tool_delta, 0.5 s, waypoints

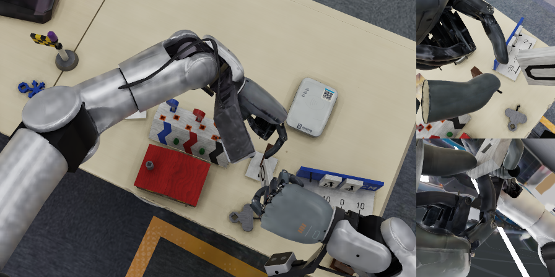R 102 909 178, -5 57 82, -100 -3 -4, 3, tips -23 156 33, -9 159 81, -19 121 31, -40 123 35, -59 115 34. L 90 958 249, -12 72 -68, -99 -16 0, 19, tips 45 -121 83, 40 -147 118, 16 -111 61, -1 -116 67, -23 -112 66. Camera 1228, 0 96 28, 100 0 0

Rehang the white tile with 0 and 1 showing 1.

R445462467531535553497t500500500i500501500r500500500 L500500500500500500505t500500500i500501500
